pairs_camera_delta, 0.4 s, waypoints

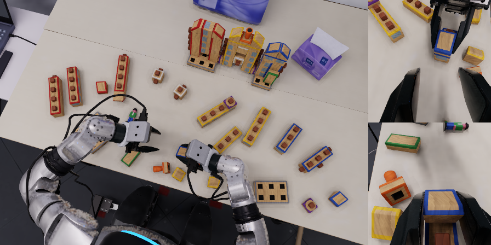R -6 86 819, -79 -18 59, 40 -87 27, 31. L -76 50 766, 78 22 58, -9 97 -24, 40. Camera 857, 0 -29 -96

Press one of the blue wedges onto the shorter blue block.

R: position x=+1 y=+2 z=+3 rotation rx=-0.7 ry=+0.5 rz=+0.3 grip=+18 | L: position x=-1 y=+1 z=+1 rotation rx=-0.1 ry=+0.1 rz=-0.1 grip=+1
